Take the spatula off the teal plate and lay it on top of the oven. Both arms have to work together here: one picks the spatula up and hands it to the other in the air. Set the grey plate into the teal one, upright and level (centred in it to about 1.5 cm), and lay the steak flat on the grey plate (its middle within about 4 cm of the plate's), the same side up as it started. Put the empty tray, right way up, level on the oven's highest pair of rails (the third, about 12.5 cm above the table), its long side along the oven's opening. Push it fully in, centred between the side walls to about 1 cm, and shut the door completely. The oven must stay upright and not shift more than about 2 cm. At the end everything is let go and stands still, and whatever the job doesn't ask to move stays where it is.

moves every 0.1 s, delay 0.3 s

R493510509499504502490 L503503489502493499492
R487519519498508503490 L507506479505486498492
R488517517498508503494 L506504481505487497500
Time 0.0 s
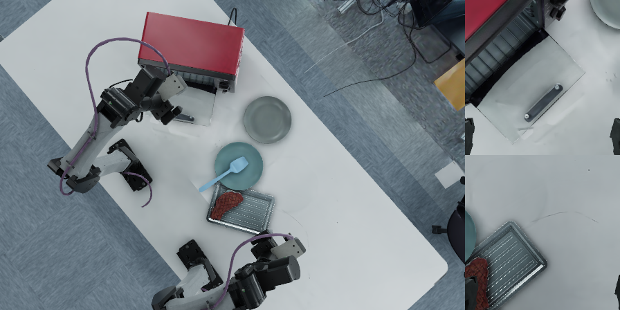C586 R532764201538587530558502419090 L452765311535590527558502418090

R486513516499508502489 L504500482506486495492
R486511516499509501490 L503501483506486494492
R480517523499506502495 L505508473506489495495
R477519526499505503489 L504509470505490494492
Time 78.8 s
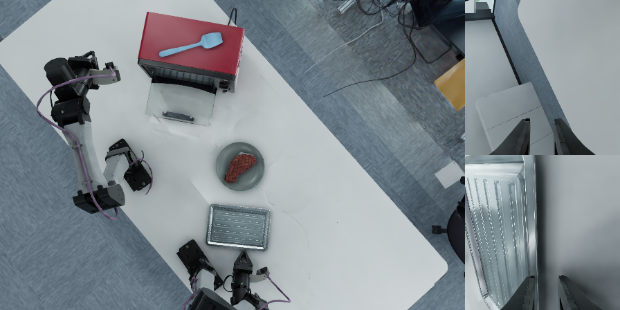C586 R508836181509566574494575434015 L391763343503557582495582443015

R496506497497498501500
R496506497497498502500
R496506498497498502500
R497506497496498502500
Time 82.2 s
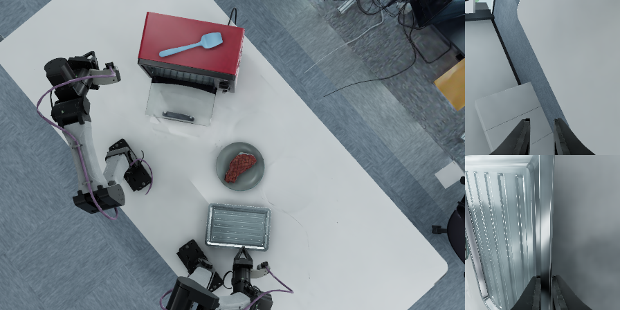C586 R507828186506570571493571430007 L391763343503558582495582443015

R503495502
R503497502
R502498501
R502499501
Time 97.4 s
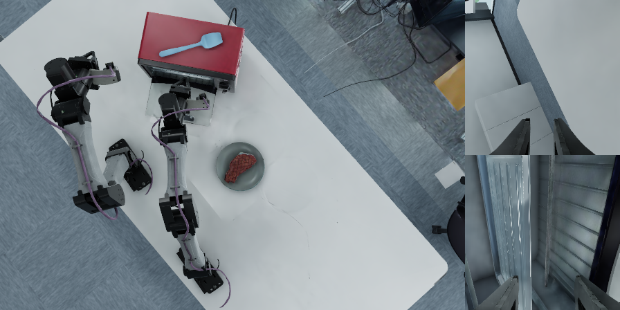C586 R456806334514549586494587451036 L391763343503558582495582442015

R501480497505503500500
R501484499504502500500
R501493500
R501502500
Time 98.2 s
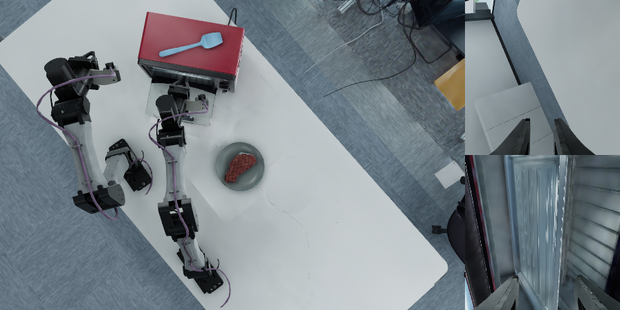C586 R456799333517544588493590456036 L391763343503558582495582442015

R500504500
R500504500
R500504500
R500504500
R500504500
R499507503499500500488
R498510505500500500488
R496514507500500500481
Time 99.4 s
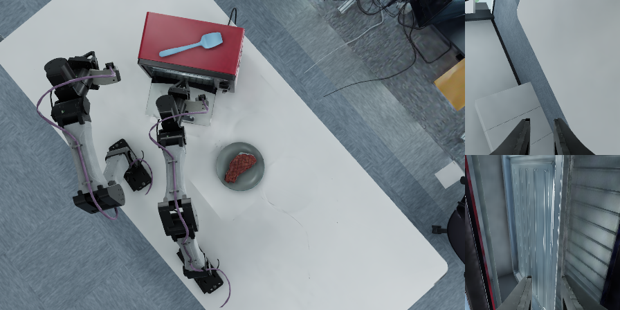C586 R456800333517545588493589456012 L391763343503558582495582442015

R496505508
R498501510
R500502513501500500500
R500502515
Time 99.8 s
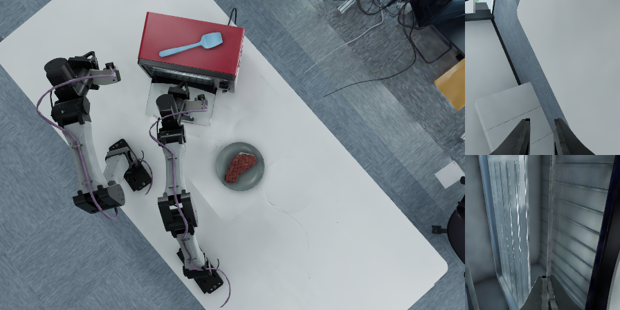C586 R455806334516547587494588453000 L391763343503558582495582442015

R501507514
R502511510
R503512510
R503511510
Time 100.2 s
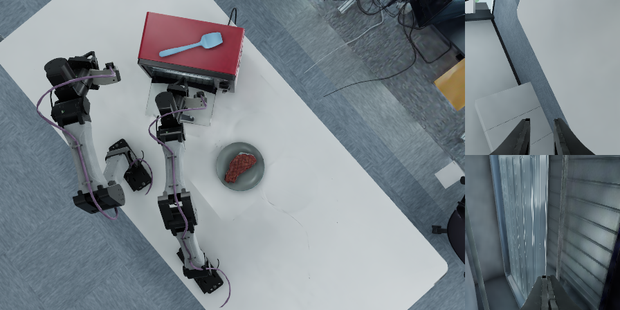C586 R454804337516544588493590456000 L391763343503558582495582442015

R502509511499500500500
R502509508
R502511506
R502511505
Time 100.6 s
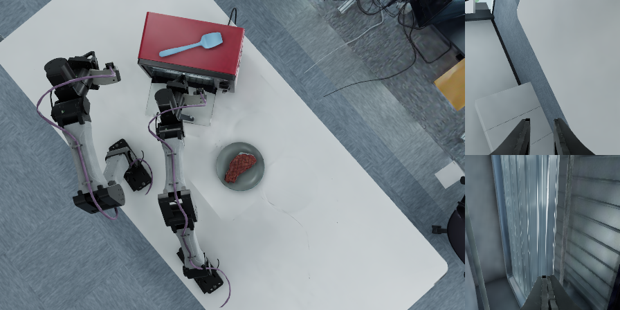C586 R454804340516544588493590456000 L391763343503558582495582442015

R502510504
R502510504
R502510504
R503509503
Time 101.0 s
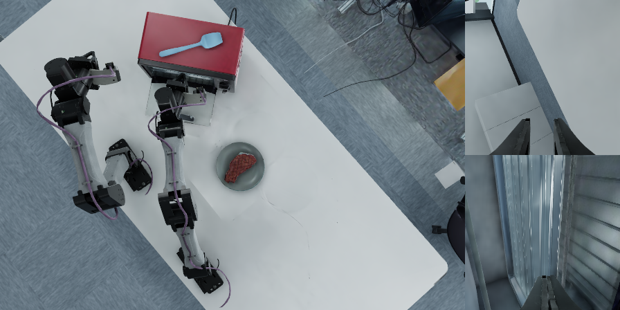C586 R454804340516544588493590456000 L391763343503558582495582442015

R502507501
R502505500
R501506500
R501506499
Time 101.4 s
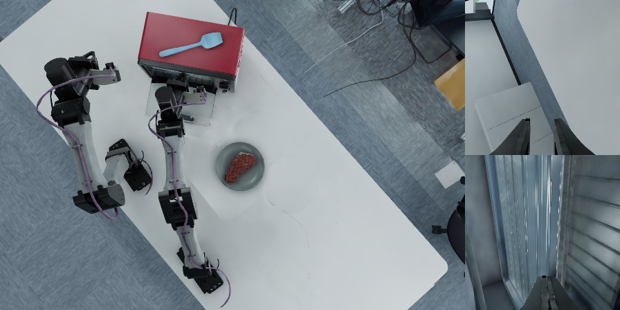C586 R454805341516544588493590456000 L391763343503558582495582442015

R500506499
R500505499
R500505499
R500505499
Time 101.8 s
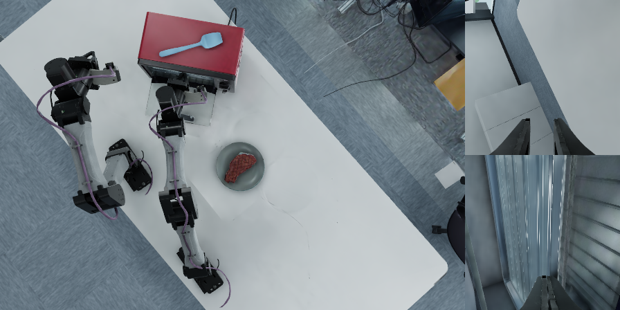C586 R454805342516544588493590456000 L391763343503558582495582442015

R500504499
R500505499
R500504499
R500504499
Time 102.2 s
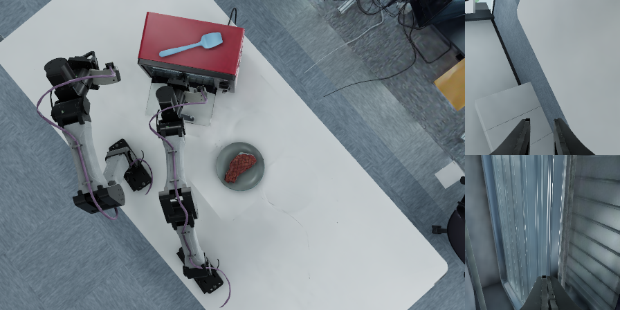C586 R454805342516544588493590456000 L391763343503558582495582442015

R500504499
R500504499
R500504499
R500504499
R499498494
R498493489500500500500
R497495483
R496497477
R497504480
R498505486500501500500
R497489496504501501500
R495474503508501501500
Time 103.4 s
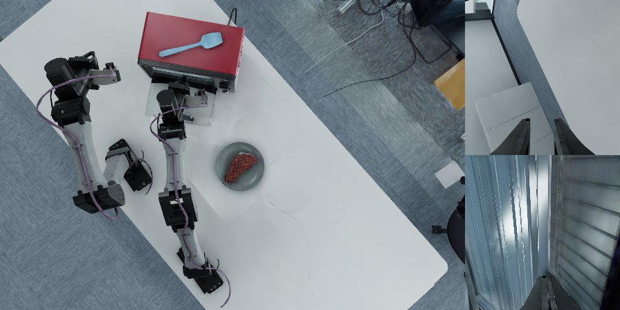C586 R455811336516549586494587452000 L391763343503558582495582442015

R495470505509501501500
R496470507509500501500
R496471510509500501500
R497471513508500501500
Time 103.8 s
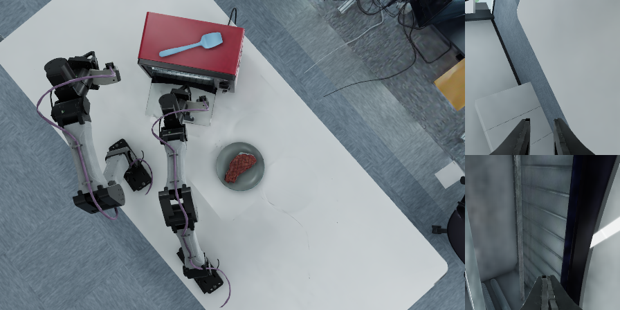C586 R456816334517553583495585448000 L391763343503558582495582442015

R497471516509500501500
R497471517509500502500
R497472516508500502500
R496472513508500501500
R497471513508500501500
R498470513509501501500
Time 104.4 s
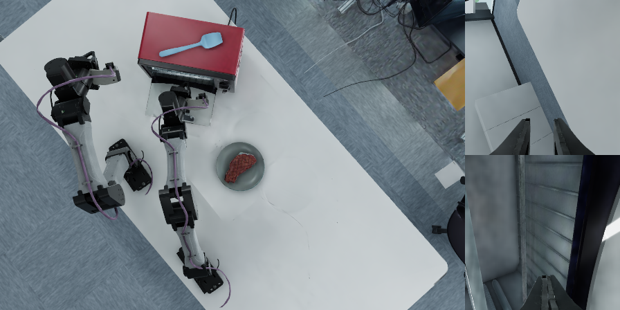C586 R455816337516552584495585448000 L391763343503558582495582442015

R499469515510501502500
R499470512509501502500
R499470510509501502500
R499470508509500502500
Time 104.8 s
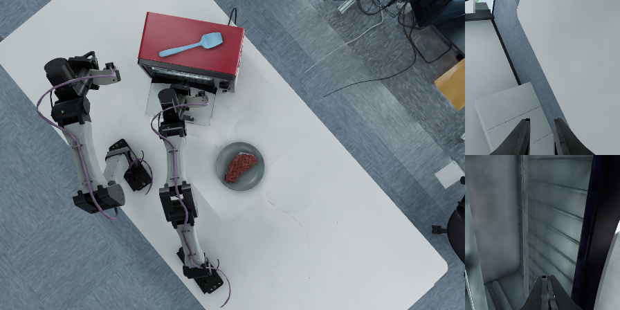C586 R455816339516552584495585448000 L391763343503558582495582442015

R499470508509500502500
R499470508509501502500
R499470508509501501500
R498470508509501501500
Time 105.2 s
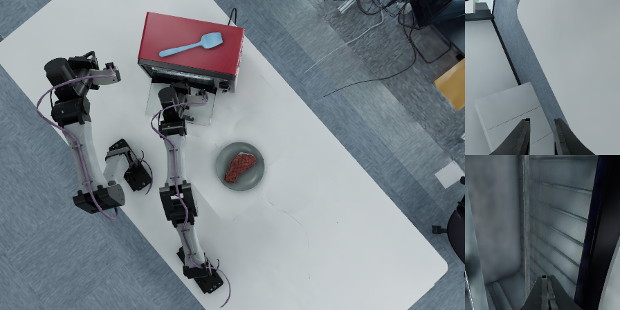C586 R455816339516552584495585448000 L391763343503558582495582442015

R498472507509501501500
R499476505507501501500
R500481503505501501500
R501484501503501500500
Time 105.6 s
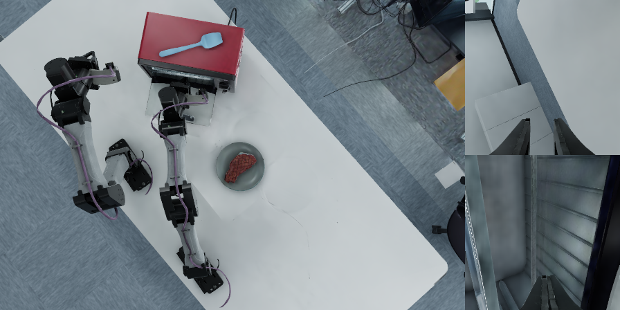C586 R455814341516549586494587451000 L391763343503558582495582442015

R500486500
R500487500
R501489500
R501492500
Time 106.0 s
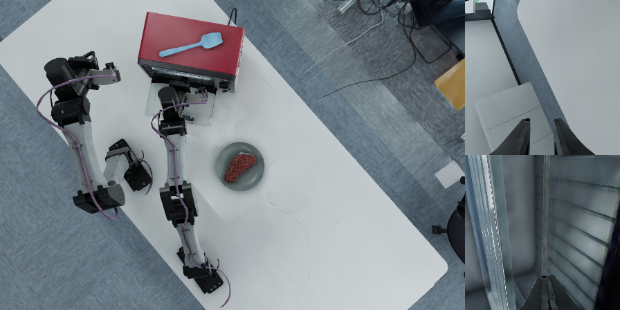C586 R455812341516547587494588453000 L391763343503558582495582442015

R500497500
hold
R500503499
R500503499
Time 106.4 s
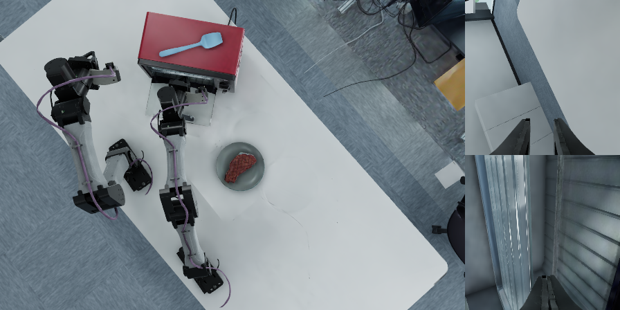C586 R455809342516545588494589455000 L391763343503558582495582442015

R500503499
R500503499
R500503499
R500503499
R500503499
R500503499
R500504501
R501504502
R501503505
R501503507
R500506506
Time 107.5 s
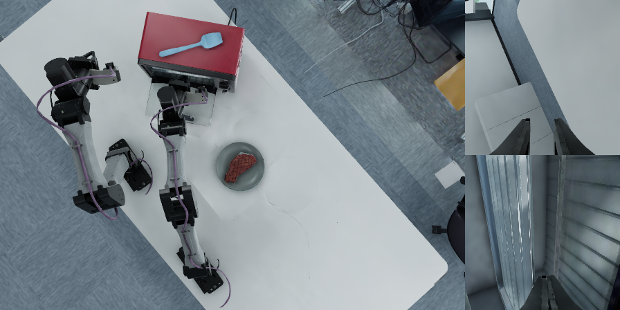C586 R455808342517545588494589455000 L391763343503558582495582442015

R500515504
R500524501496499500500
R500525501496499500500
R500524501496499500500
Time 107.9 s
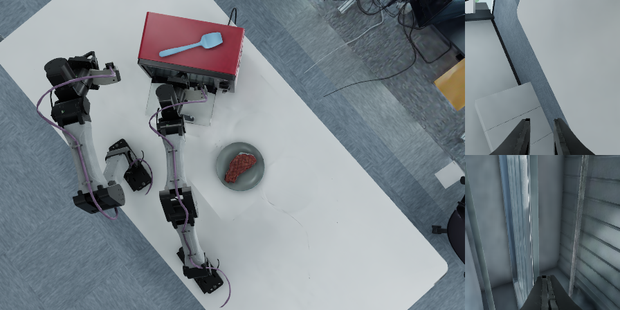C586 R455803343516542589493591458000 L391763343503558582495582442015

R500524501496499500500
R500524501496499500500
R500521501496499500500
R500513501
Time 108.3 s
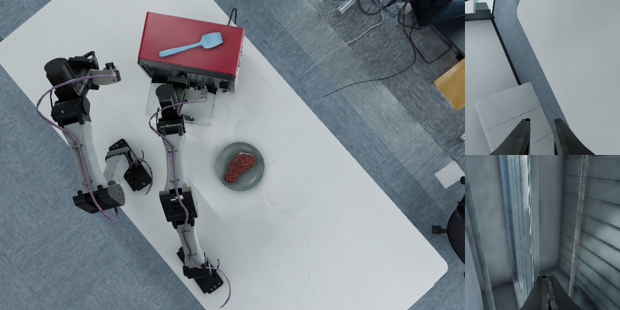C586 R455804343516543589493590458000 L391763343503558582495582442015

R500503501
R499495501
R499495500
R499497500
